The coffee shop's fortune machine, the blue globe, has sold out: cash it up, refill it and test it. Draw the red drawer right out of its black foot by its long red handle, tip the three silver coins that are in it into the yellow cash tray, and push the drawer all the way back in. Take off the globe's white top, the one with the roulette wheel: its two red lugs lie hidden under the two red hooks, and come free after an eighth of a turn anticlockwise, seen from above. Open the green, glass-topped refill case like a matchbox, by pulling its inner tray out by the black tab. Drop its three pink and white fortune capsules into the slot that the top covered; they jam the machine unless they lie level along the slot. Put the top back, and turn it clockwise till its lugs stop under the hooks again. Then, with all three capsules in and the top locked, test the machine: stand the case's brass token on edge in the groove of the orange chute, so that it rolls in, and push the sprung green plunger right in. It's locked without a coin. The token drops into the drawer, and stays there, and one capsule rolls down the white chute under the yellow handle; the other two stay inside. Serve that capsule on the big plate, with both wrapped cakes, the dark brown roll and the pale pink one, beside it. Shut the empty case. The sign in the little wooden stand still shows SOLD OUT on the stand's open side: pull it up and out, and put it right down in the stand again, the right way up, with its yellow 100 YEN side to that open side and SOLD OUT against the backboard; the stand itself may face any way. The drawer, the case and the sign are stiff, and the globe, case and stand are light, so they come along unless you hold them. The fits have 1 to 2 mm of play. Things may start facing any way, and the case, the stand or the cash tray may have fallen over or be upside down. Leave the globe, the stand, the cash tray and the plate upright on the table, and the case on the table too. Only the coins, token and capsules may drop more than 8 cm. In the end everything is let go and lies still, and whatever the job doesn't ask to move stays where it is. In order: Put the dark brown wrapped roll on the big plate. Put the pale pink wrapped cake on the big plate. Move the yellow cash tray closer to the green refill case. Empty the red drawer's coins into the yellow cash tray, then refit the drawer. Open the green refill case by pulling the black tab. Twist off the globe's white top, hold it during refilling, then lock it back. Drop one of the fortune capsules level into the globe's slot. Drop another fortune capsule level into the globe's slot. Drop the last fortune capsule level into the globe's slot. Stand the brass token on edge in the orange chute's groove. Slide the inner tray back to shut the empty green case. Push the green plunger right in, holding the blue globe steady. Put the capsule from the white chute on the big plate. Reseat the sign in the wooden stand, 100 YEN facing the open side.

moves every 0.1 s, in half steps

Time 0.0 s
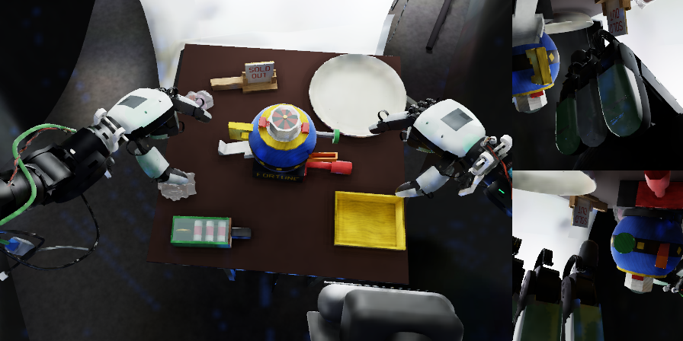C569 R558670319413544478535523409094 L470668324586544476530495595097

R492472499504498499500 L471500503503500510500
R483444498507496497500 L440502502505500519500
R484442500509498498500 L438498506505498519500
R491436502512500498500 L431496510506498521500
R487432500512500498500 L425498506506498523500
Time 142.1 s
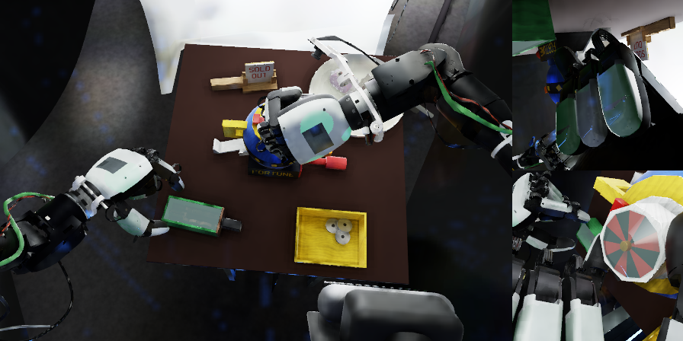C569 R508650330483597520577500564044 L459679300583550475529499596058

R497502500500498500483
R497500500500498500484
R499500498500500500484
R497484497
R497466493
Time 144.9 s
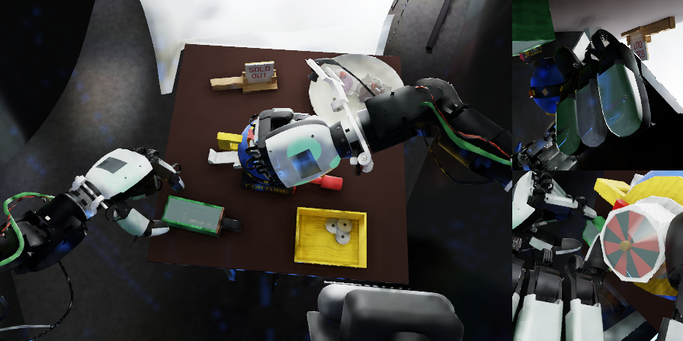C569 R506650322485596522582499557044 L459679300583550475529499596059

R499500498498498501530 L511480517499496496496
R499500498500498500530 L521460532498490491500
R500500500500500500521 L530452550498488488485
R501502502500500500512 L535454559499486486486
R501502502500500500508 L529468549500488490491
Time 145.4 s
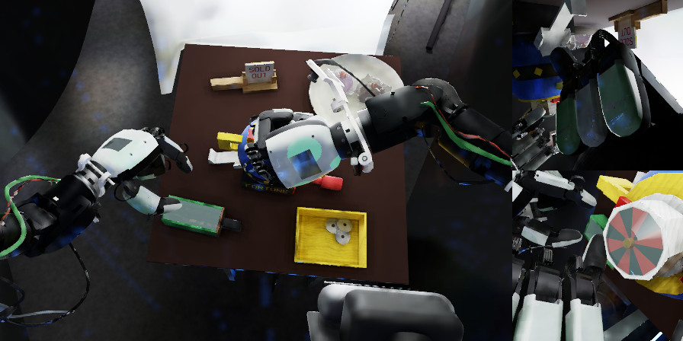C569 R505650322484596521582501557062 L465671309589542481521500598048

R503502503502500499506 L531478552500490490493
R503500503502500499505 L538484557497488487494
L530490540500492490500
R504476502 L528498529498496491500
R504450502499502498500 L528504531497494493500
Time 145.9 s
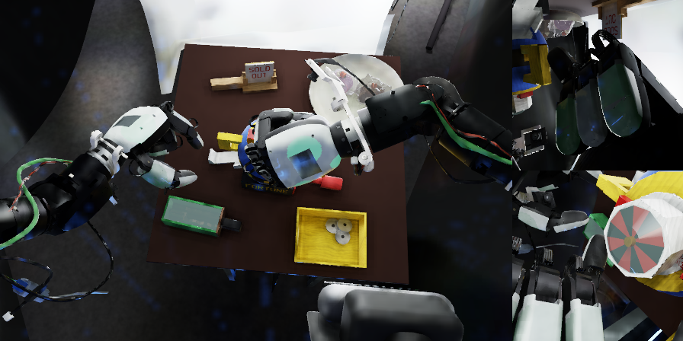C569 R505648322486597520582500557064 L471668319592536487513500599043

R517434502494506505495 L520502525498496494500
R531432503490512510495 L513500510
R558452505484518513485 L506502501
R576468505480520513487
R561486505486516508490
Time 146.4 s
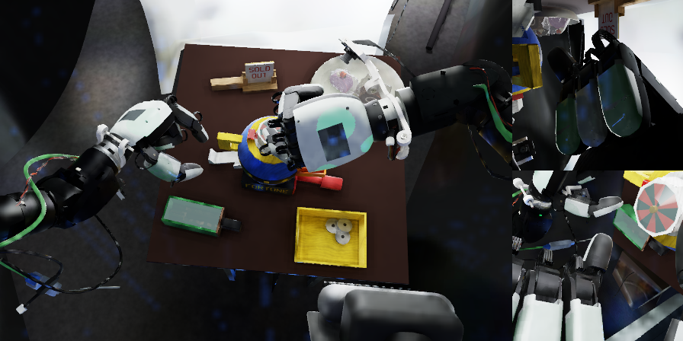C569 R514636320478597509586515548053 L473668321593534488512500599043

R563494505486516508484
R574498502480520511487
R561500502485516507492
R567508507483518508485
R574514502479520512486
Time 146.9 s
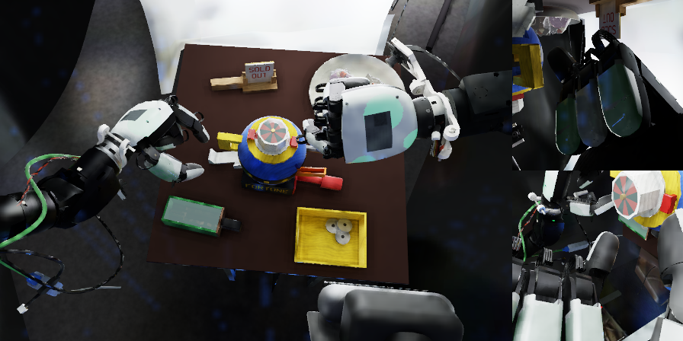C569 R526636320469595498589530534033 L473668321593534488512500599043

R574530502476524514479
R572544504474526513485
R557562500472524513485
R541572500472522513491
R530582499472520510490
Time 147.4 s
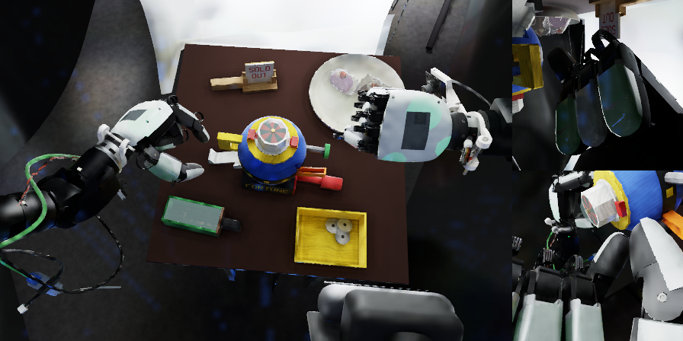C569 R538647321454588485588547508003 L473668321593534488512500599043

R519584498475518510495
R507564497481512508500
R503556495482510507500
R503548497485508507500
R503546497487508506500
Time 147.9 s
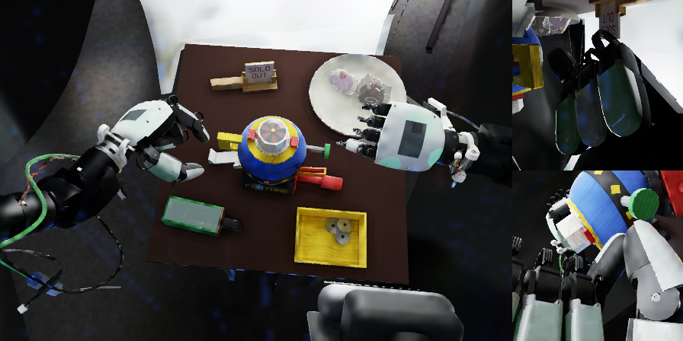C569 R541660320446581478584553490000 L473668321593534488512500599043

R502540499491506505500
R500524497494504502500
R500520497496502501500
R503518500494502502500
R502520499494504502500
